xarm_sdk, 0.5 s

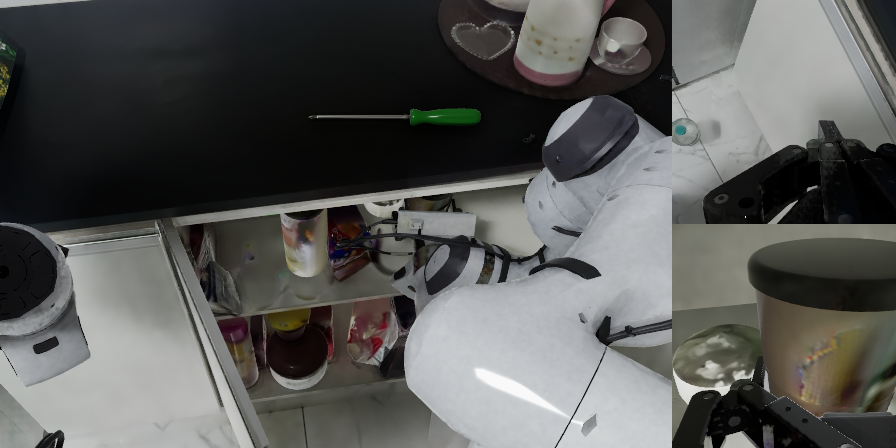R 616 -428 63, 92 -33 -21, -34 -94 0, 88. L 378 216 410, 52 20 -83, 74 -59 32, 0. Camera -122 -2 1096, 57 -18 -80, -31 -95 -1
right.set_servo_cartesian([616.2, -427.5, 63.4, 179.7, -77.9, -19.6])
right.set_gripper_position(850)
left.set_servo_cartesian([377.6, 215.8, 409.9, 159.0, -27.1, 61.1])
left.set_gripper_position(1)

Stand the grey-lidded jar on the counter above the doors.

right.set_servo_cartesian([617.9, -426.2, 61.6, 180.1, -77.7, -20.0])
right.set_gripper_position(849)
left.set_servo_cartesian([377.5, 215.8, 409.9, 159.0, -27.1, 61.1])
left.set_gripper_position(2)
